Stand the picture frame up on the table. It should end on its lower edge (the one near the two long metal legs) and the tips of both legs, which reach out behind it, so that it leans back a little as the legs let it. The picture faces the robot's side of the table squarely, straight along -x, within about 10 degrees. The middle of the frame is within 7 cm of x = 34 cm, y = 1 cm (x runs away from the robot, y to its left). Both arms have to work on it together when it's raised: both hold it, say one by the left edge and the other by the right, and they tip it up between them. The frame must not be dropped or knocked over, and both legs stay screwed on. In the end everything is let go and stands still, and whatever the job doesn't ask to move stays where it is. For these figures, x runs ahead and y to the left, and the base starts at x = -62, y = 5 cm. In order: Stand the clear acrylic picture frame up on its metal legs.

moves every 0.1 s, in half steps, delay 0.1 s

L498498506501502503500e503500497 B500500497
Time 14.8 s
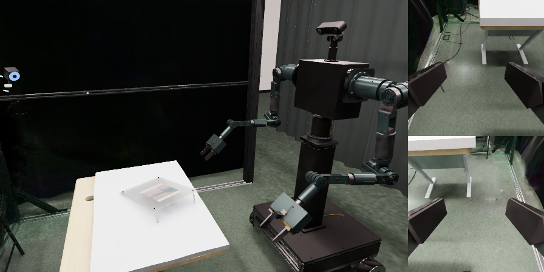C520 R499686656432569474467502594080e628639706 L564681464429566475467500594080e698640504 E500537

R504506501 L489488519507506509500e508498488
R504506501 L480474538514512515500e515498476
R506506502 L476462555519518519500e521494465
R506506502 L478450571523522525500e525492458
R504506501 L481440578527522526500e531490454
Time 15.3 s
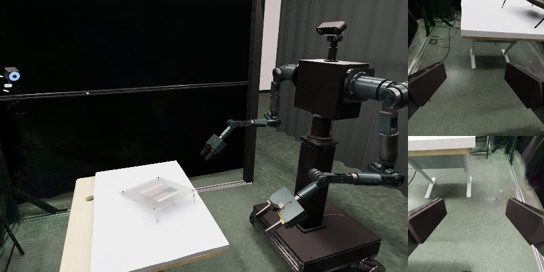C520 R499686656432569475467502594080e628639706 L558673477417556495482482597080e703638497 E500537

R502504501 L491436581528522524500e530486451
L498432580528520524500e530486451
L505436572528516523500e528484457
L507444558526514517500e521486463
L509458541519510511500e516488472
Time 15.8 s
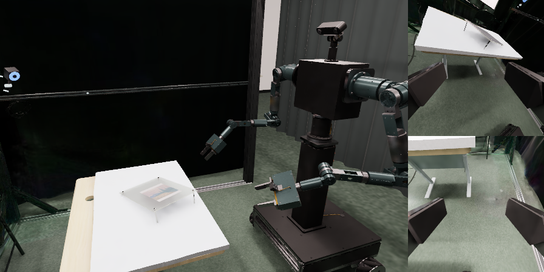C520 R499686656432569475467502594080e628639706 L558656498409535522506457590080e709635487 E500537

L505474521511504506500e510492482
L502490505e505498493
L499498496
L498498495
L498498495
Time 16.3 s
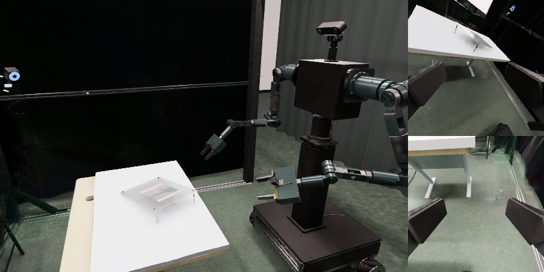C520 R499686656432569475467502594080e630639706 L559653502409532526509454588080e711634483 E500537

L498500495
L499500496
hold
R524508468492498497500e515502494
R589522389468496489500e556502479
R673524302438496476500e607496461
R734494247414502466500e646482445
R649486344447502477500e595486463
R652452354441510469500e602472457
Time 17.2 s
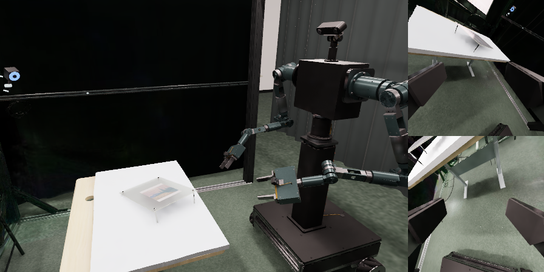C520 R537688613445560442472552581080e654635696 L559653501409532526509453588080e711634483 E500537

R690390312408524453500e642446439
R690352320400532442500e654424429
R623348384413540444500e627420434
R570376433434536454500e592428447
R534428469460522469500e552454467
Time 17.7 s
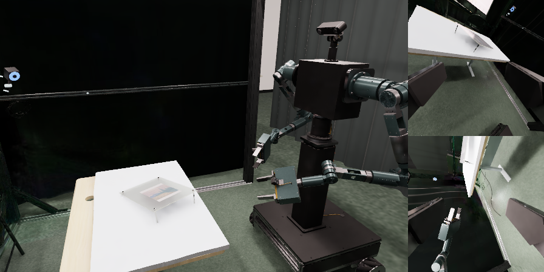C520 R571656579444531423518595525080e680623684 L559653501409532526509453588080e711634483 E500537

R511474491485508488500e520482486
R503496499
hold
hold
hold
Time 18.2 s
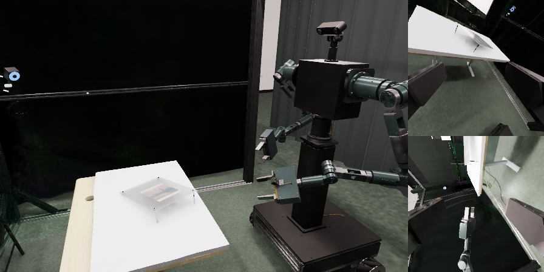C520 R574649576442526423528595511080e685618680 L559653501409532526509453588080e710634483 E500537

B505500500
B510501500
B515501500
B518501500
B519501500
B519501500
B519501500
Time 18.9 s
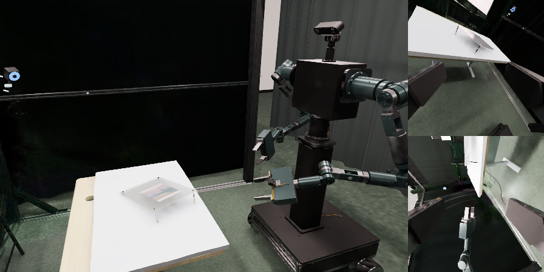C520 R569649575442526423528595512080e682618679 L555653500409532526509453588080e707634482 E500537

B519501500
B519501500
B519501500
B519501500
B519501500
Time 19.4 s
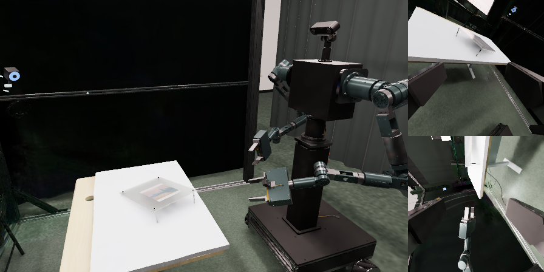C520 R564649573442526423528595512080e676618677 L549653498409532526509453588080e701634480 E500537

B519502500
B519502500
B519502500
B519501500
B519501500
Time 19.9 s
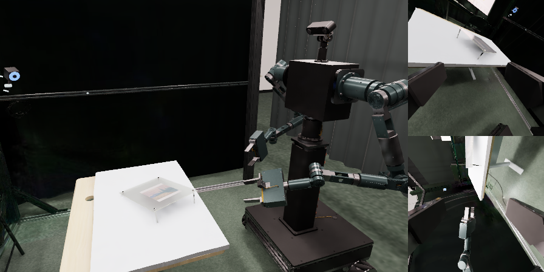C520 R557649570442526423528595512080e670618674 L543653495409532526509453588080e695634477 E500537

B519501500
B519501500
B519501500
B519501500
B519501500
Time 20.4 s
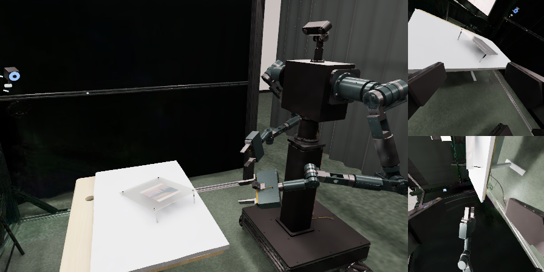C520 R552649568442526423528595512080e665618673 L537653493409532526509453588080e690634475 E500537

B519501500
B519502500
B519502500
B519502500
B519501500
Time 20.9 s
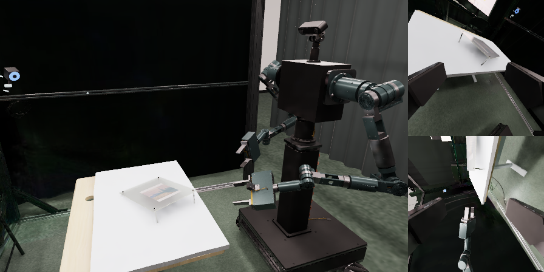C520 R546649566442526423528595512080e658618670 L531653491409532526509453588080e683634473 E500537

B518501500
B518501500
B519501500
B519501500
B519501500
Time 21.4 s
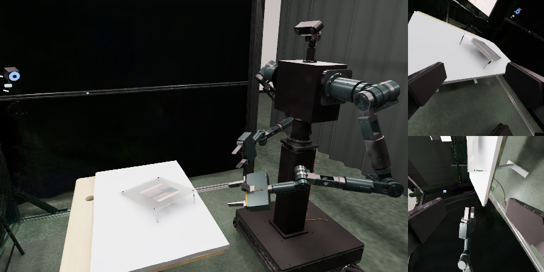C520 R540649563442526423528595512080e653618668 L525653488409532526509453588080e678634470 E500537

B519501500
B519501500
B519502500
B519502500
B519502500
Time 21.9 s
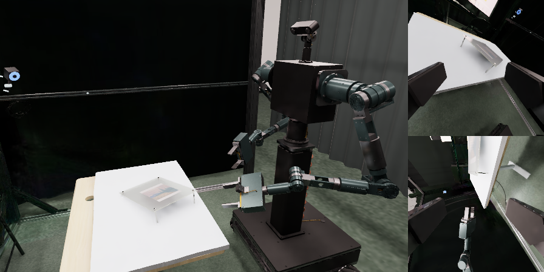C520 R534649561442526423528595512080e647618666 L520653486409532526509453588080e672634468 E500537

B519501500
B519501500
B519501500
B519501500
B519501500
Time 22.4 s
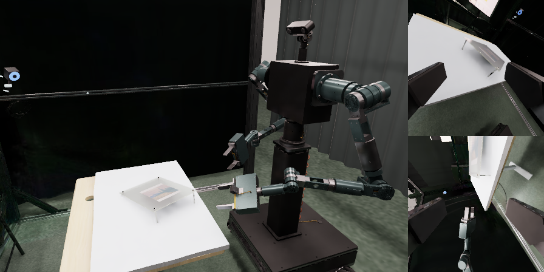C520 R529649559442526423528595512080e641618663 L514653484409532526509453588080e666634466 E500537

B519501500
B519501500
B519502500
B519502500
B519502500
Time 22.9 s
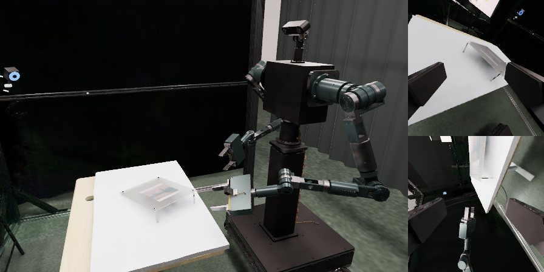C520 R523649557442526423528595512080e636618662 L509653482409532526509453588080e661634464 E500537

B519501500
B519501500
B519501500
B519501500
B519501500
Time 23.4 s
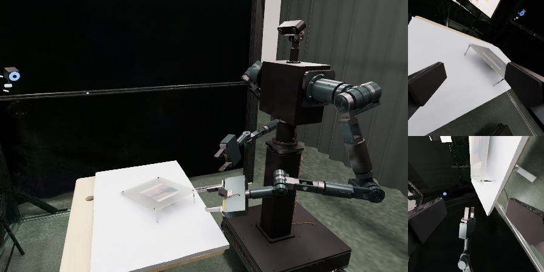C520 R518649555442526423528595512080e630618659 L503653480409532526509453588080e655634462 E500537

B519501500
B519501500
B519501500
B519501500
B519502500
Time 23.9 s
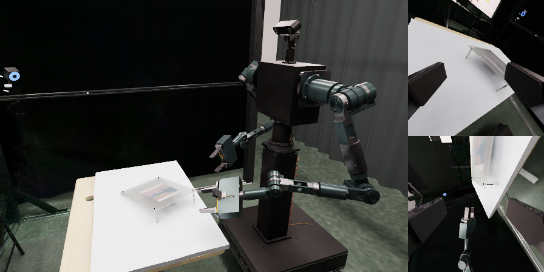C520 R512649553442526423528595512080e625618657 L497653478409532526509453588080e650634460 E500537

B519502500
B519502500
B519501500
B519501500
B519501500
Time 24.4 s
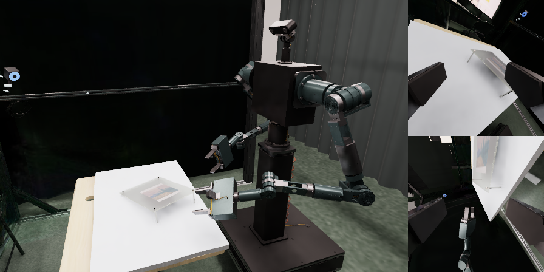C520 R506649550442526423528595512080e619618655 L491653475409532526509453588080e644634457 E500537

B519501500
B519501500
B519501500
B519501500
B519501500
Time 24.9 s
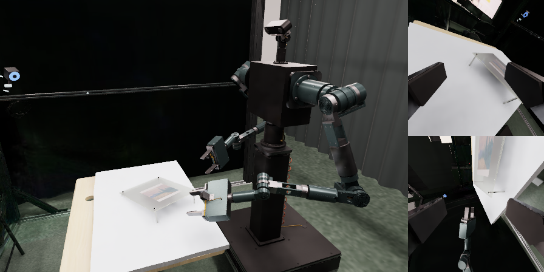C520 R500649548442526423528595512080e613618653 L486653473409532526509453588080e638634455 E500537

B519502500
B519502500
B519502500
B519501500
B519501500
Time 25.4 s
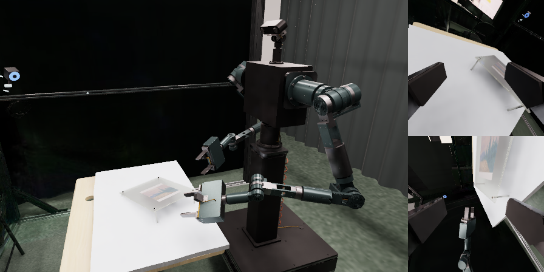C520 R495649546442526423528595512080e607618650 L480653471409532526509453588080e632634453 E500537

B519501500
B519501500
B519501500
B519501500
B519501500
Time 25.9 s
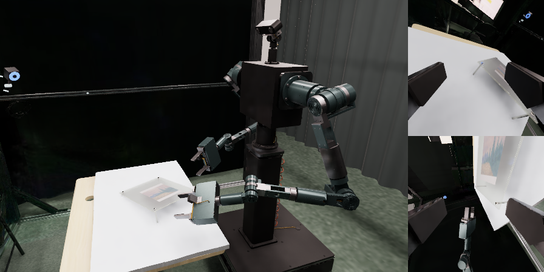C520 R489649544442526423528595512080e602618648 L474653469409532526509453588080e627634451 E500537

B519501500
B514501500
B509501500
hold
hold
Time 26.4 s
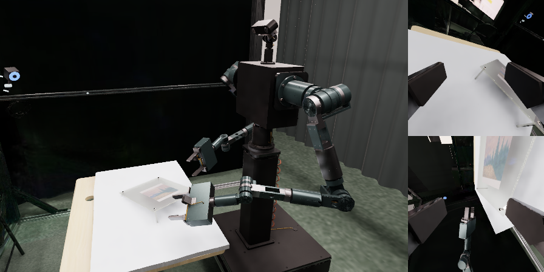C520 R484649542442526423528595512080e597618647 L470653467409532526509453588080e622634449 E500537

hold
hold
R499502496e494508506
R500508489495498502500e475526529
R500524487492498504500e451546555
R498550495e431556571
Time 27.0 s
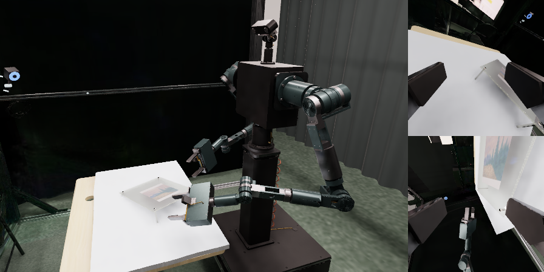C520 R484651541441524423528596509080e593621650 L469653467409532526509453588080e622634449 E500537

R494568506504496499500e421554574
R488572515507498498500e427542564
R486550516506500500500e450524542
R499522504e479510518
R499504502
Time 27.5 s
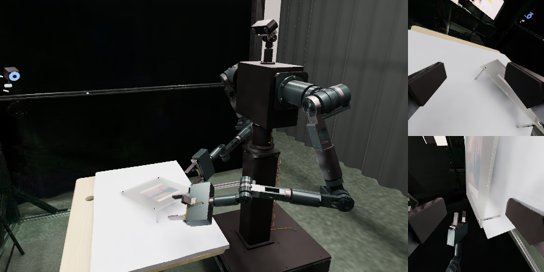C520 R482666544442527424529595512080e578631664 L469653467409532526509453588080e622634449 E500537

hold
hold
hold
R480508478e486506472
R447518433e459514424
R442514423e451514415
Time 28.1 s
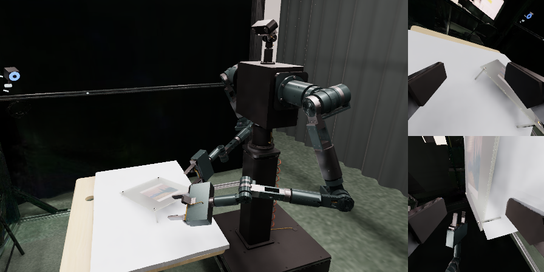C520 R479667540442527423529595512080e577632661 L469653467409532526509453588080e622634449 E500537

R468500457e473506455
R491498490
hold
hold
hold
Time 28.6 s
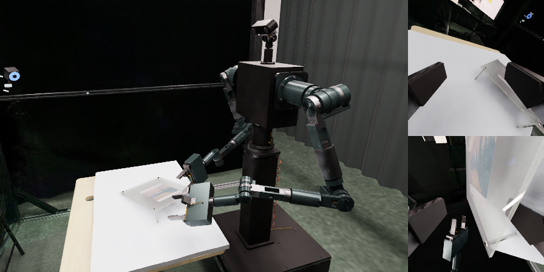C520 R472667532441526423528595512080e571634652 L469653467409532526509453588080e622634449 E500537

hold
R500500500500500500460
R500500500500500500460
R502502501500500500460
R500500500500500500460
R501500498500500500470
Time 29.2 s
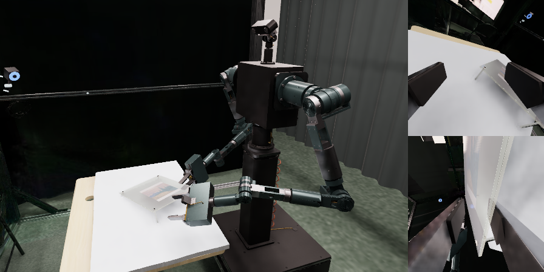C520 R473669532442527423529595512021e571633652 L469653467409532526509453588080e622634449 E500537

R500498500500500500489
R502502501503498503491
R500502500502500501491
R500502500502500501491
R501502509500494500491e497502509 L507498509508504494500
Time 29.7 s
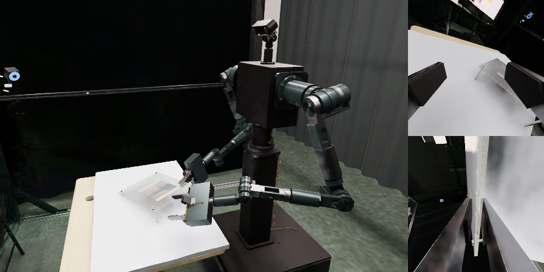C520 R472666532441526423529595510010e571633651 L469653467409532526509453588080e622633447 E500537

R501500515499486502491e491506520 L518498517515508488500
R499502521502484501491 L521498518513508487500
R499504523502484501491 L521500518510508491500
R498504518500486500491e473512535 L516500516509506493500
R498504518502484501492e465514541 L516500516510506491500
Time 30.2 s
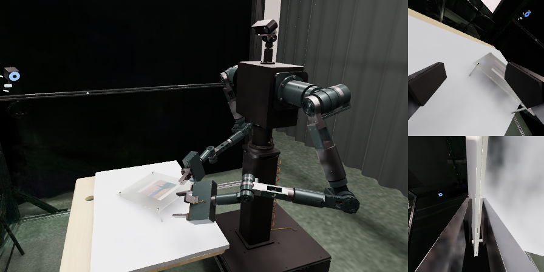C520 R472666536450525417527595513009e569635655 L474653471414537535509443582080e622631442 E500537

R499504521504482501492 L516498520512506489500
R497506520502484501492 L513500517510506491500
R497506520502484501492 L514502520512508489500e493480459
R498506525502480501492 L516502522515510486500e487476451
R497504522502482501492 L513502517513508487500
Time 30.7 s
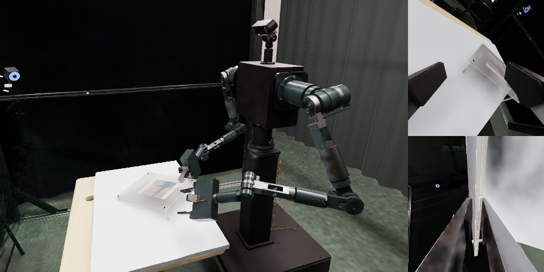C520 R471666541466525409525595517009e558638665 L478653477421541546508432573080e621627434 E500537

R494506523504482501492 L511502518515508486500
R493506525504478501492 L511504523519512483500
R493506521501482503492 L507504517513510487500
R493506521501482503492 L505504516515508486500
R492506525502478501492 L506506525521512482500
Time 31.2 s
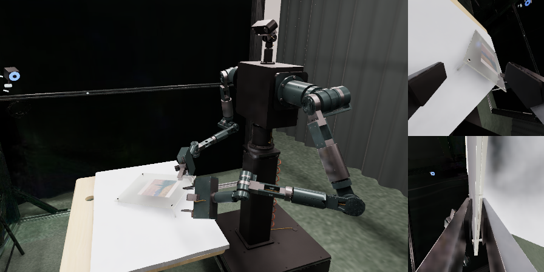C520 R469665547482525405521596521009e546639672 L481654483432542560503420560080e615622426 E500537

R492506518504484501492 L503502516513508487500
R492506518504482501492 L501504515513508487500
R490506522502476501492 L502508524519512481500
R490506518501484503492 L497502514515508488500
R490506518501484503492 L497502516514508490500
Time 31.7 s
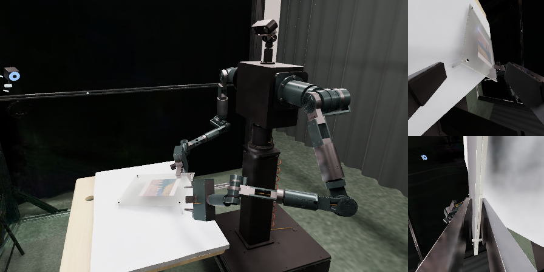C520 R467665551497525403517596524009e534638676 L482656487443542571497413549080e608621424 E500537

R489506519502476501492 L498508525519510483500
R488506517502482501492 L495506520515508486500
R486504516502482501492 L496508518513508487500
R488506517502478501492 L495508521515508486500
R488506515504480501492 L493506521515508488500
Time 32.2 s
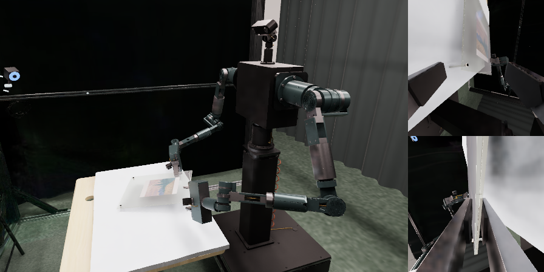C520 R464666555514525404512596526009e522636675 L482658493454538580488408537080e600622425 E500537

R489504513502482501492 L493508519511506491500
R490506511502482501492 L494508517509506493500
R490506509502484501492 L496508518509506493500
R493504508502486501492 L495506515508504494500
R493506508502486501492 L495506513506502496500
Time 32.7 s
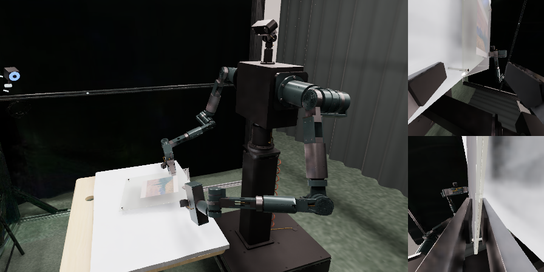C520 R460665558530525408507596528009e509632672 L481660498463533587481406528080e593624429 E500537

R494506506502488501492 L494506511504502495500
R496504505502490501492 L496506511503504497500
R498504506502490501492 L497506509503502497500
R499506504502490501492 L497504509503502497500
R499506504500490500492 L497504509
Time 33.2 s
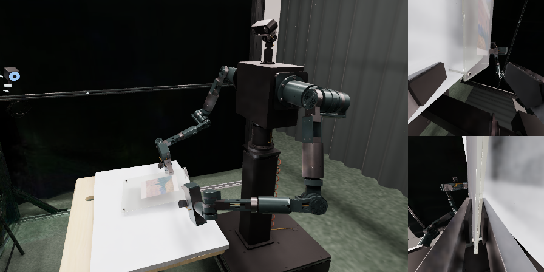C520 R458665560537525411504596529009e502629669 L480662500465531588479406525080e590624431 E500537

R501504503500492500492 L495502507503502499500
R502506501502494501492 L498504506
R504506501502492501492 L498504506
R503504503503492499492 L498504506
R501504503503494499492 L498504506
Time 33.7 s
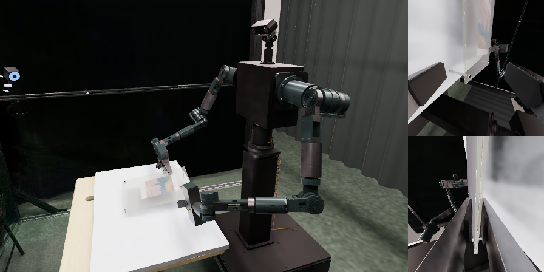C520 R456665560542525413502596529009e497627665 L480663502467530589478405524080e588625432 E500537

R504506501502494501492 L498504506503500499500
R504506501500492500492 L498502506
R503506503500492500492 L498502506
R504506501503494499492 L498504506
R504506501503494499492 L498504506
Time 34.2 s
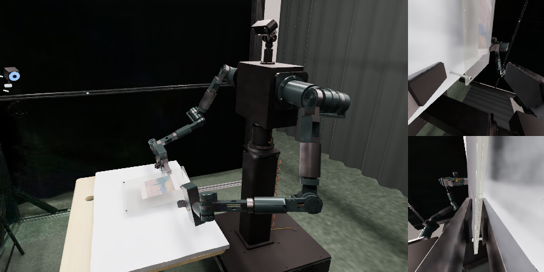C520 R455665561546525415501596529009e493624663 L479663503467529590478405523080e587625433 E500537

R504504501502492501492 L498504506
R504504501502492501492 L498504506501502498500
R506506502 L499502504
R506506500
R508506501
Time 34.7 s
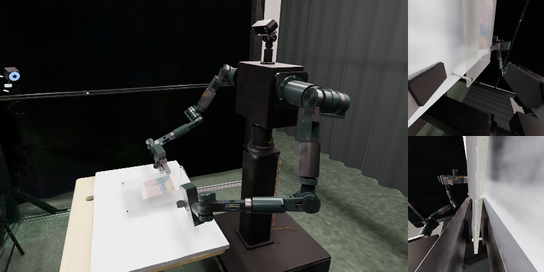C520 R454665561549526416500596529009e490622661 L479664504467530590477405523080e586625434 E500537

R508506501
R509504499
R508506501
R510506501
R508504501
R506504500
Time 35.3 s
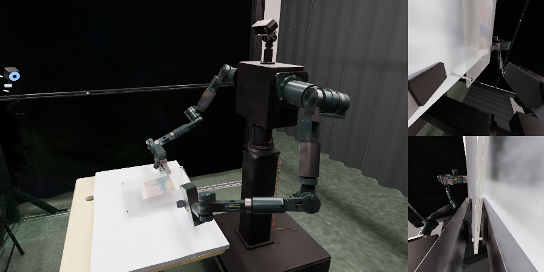C520 R454666561549526417499596529009e490622661 L479664504467530590477405523080e585625434 E500537

R506504500
R506504500
R506502500
R506504500
R506504500
R504502499
R504502499
R504502499
R504502499
R504502501
R504502499 L484508526e482504515
R504502499 L456518571500502500500e447508543
R504502499 L451514585e436506550
R504502499 L473502548e465502526
R504502499 L493498513
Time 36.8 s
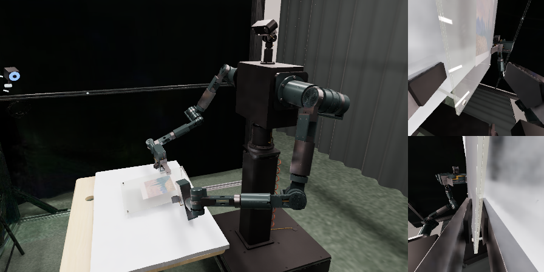C520 R454666561549526417499596530009e491622661 L472666518469529591478405523080e578627441 E500537

R504502501
R504502501
R504502499
R504502499
R504502499
R504502499
hold
R504502499
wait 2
L501502498500502500460
L501502498500502500460
L500500500500500500460
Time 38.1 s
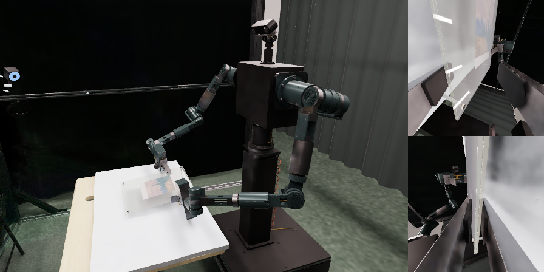C520 R455666561549526417499596529010e491622661 L472667517470530591477405524053e576626441 E500537

L498498499500500500460
L497496501501500498468
R502502501501500498490 L499498502500500500487
R503502499501500498489 L501498503501500498488
R503500499501500498489 L500498500501500498488
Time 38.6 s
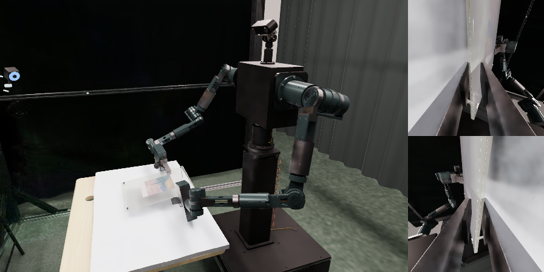C520 R455666563549526417499596529011e491622661 L472669516470531590477406525012e577626440 E500537

hold
R501494498498500506490 L499492502500500506490
R501490496495500513490 L499486502497500514490
R501484498492500523490 L497480501491502525490
R499480497490502530490 L498476499490502530490
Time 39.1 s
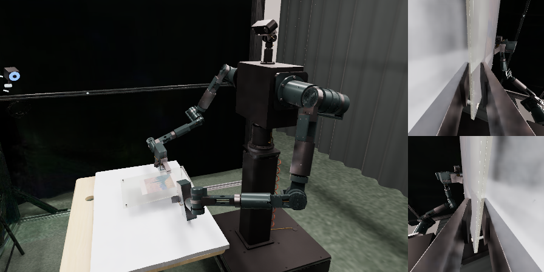C520 R454665562547528416491596527012e492624663 L472667516467531589485405528012e579627440 E500537

R497482497489502532490 L497476501488502534490
R496486499490500530490 L497480501489500532490
R494488498490502530490 L496482501489502532490
R493488495489502532490 L494484500488502534490
R493492495489502532490 L494488500490502535490
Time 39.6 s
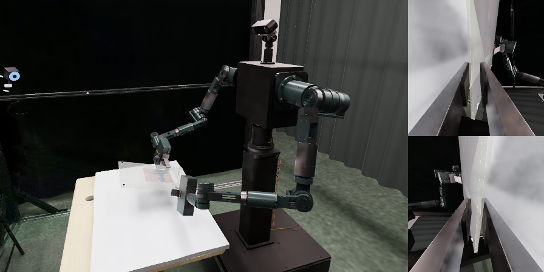C520 R453660562537531413461591516012e498627670 L470661515458529586515409538012e584629441 E500537

R491494495489502532490 L494490500491502533490
R491496495489502530490 L492492499489502532490
R489496494489502530490 L494494500489502532490
R489498496489502532490 L493496502489502532490
R491500497489502530490 L493498502489502532490
